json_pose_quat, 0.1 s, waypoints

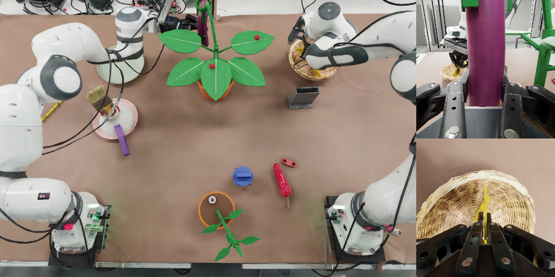R 707 -426 74, 30 -16 -94, 82 -46 34, 4. L 667 45 238, -22 -97 0, -97 22 0, 35. Camera -84 17 1053, 35 1 -94, 0 -100 -1
{"right": {"position": [0.707, -0.426, 0.074], "rotation": [0.148, 0.851, 0.496, 0.090], "gripper": 0.004}, "left": {"position": [0.667, 0.045, 0.238], "rotation": [0.554, 0.441, -0.553, 0.440], "gripper": 0.035}}

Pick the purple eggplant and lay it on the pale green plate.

{"right": {"position": [0.704, -0.427, 0.076], "rotation": [0.149, 0.852, 0.494, 0.087], "gripper": 0.000}, "left": {"position": [0.667, 0.046, 0.238], "rotation": [0.555, 0.442, -0.552, 0.438], "gripper": 0.001}}
